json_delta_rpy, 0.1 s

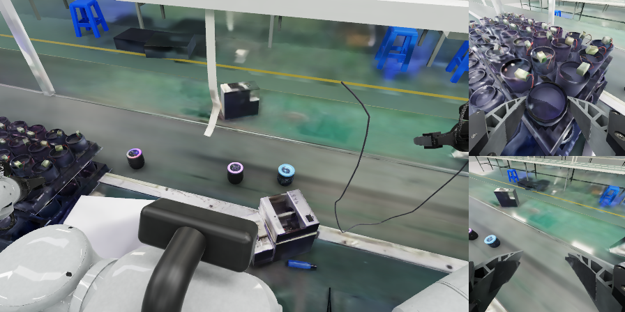R 642 -419 284, 66 39 -64, 51 -86 0, 78. L 251 681 130, 54 55 -64, 71 -70 0, 62. Camera -87 -88 774, 70 22 -68, 31 -95 0

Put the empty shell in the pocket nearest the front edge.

{"right": {"grip": 1.00}, "left": {"position": {"x": -0.1, "y": 0.0, "z": -1.1}, "grip": 0.27}}
